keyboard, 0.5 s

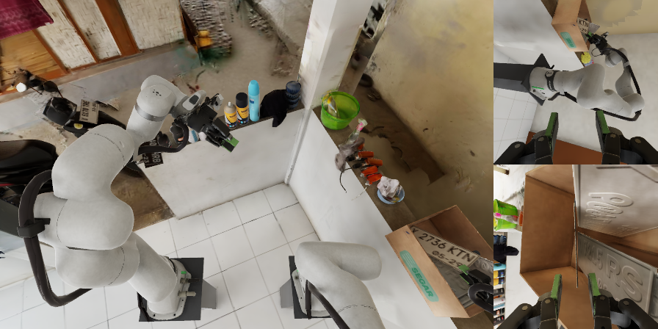R 761 1008 126, -9 61 78, 40 74 -54, 36. L -56 754 500, 80 38 -47, 33 -92 -19, 50. Camera 1186, -1 87 49, 100 1 0

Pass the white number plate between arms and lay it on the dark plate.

R> a1 f5 w7 x1
